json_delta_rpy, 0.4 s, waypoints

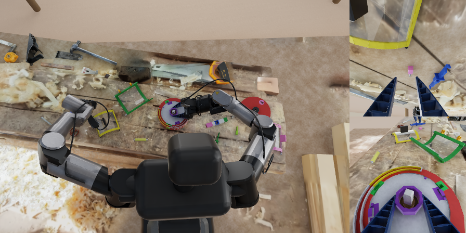R 398 6 57, -4 86 -50, 100 5 0, 45. L 438 497 61, 30 19 -93, -56 83 -1, 33. Camera -14 33 1271, 30 -2 -95, -5 -100 1

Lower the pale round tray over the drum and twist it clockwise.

{"right": {"position": {"x": -0.6, "y": -0.1, "z": -2.3}, "rotation": {"roll": -0.2, "pitch": -0.1, "yaw": -1.9}, "grip": 0.00}, "left": {"position": {"x": 0.0, "y": 0.0, "z": -0.2}, "rotation": {"roll": -0.1, "pitch": 0.0, "yaw": 0.0}}}
